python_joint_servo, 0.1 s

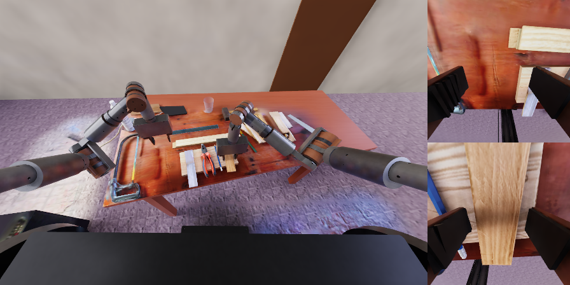R joints -43 89 49 -75 32 108 47, 535 -78 40, 1 1 -100, 13 -99 -1, 58. L joints -129 -75 133 -107 -43 120 -81, 581 274 127, 0 -1 -100, 23 -97 1, 72. Torso joints 565. Base. Head 0 53. Camera 155 -1 678, 60 1 -80, 1 -100 -1
right.servo_j([-0.757, 1.557, 0.857, -1.317, 0.557, 1.893, 0.829])
right.gripper.move(0.058)
left.servo_j([-2.250, -1.303, 2.316, -1.863, -0.758, 2.087, -1.419])
left.gripper.move(0.072)
torso.move(0.565)
base.move(0.000, 0.000, 0.000)
head.move(-0.001, 0.929)

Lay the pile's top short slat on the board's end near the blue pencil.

right.servo_j([-0.754, 1.557, 0.855, -1.322, 0.561, 1.908, 0.829])
head.move(0.000, 0.927)
